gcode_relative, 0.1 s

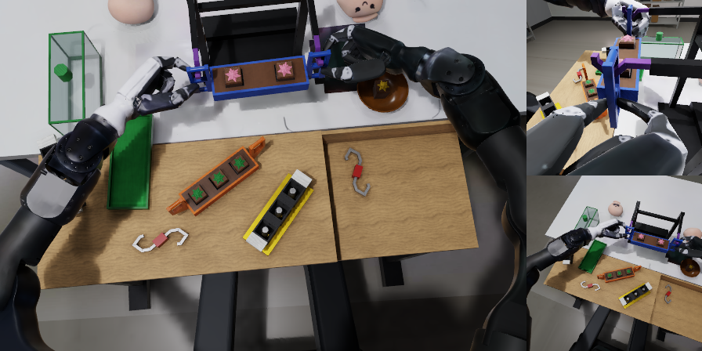R 588 -101 238, -24 92 -32, 97 23 -5, 7, tips -4 100 166, -3 128 181, -15 93 120, -33 96 122, -55 97 120. L 575 105 239, -8 -98 -19, 100 -8 0, 8, tips 0 116 156, 0 149 166, 8 104 106, 27 105 107, 46 109 109. Camera 223 20 1014, 23 -2 -97, -7 -100 0

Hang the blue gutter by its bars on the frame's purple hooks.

T1 G91 G1 X0.0 Y0.1 Z-0.9 A0.0 B0.0 C0.0 S0.0
T2 G91 G1 X-0.4 Y0.0 Z-1.8 A0.0 B0.0 C0.0 S0.0
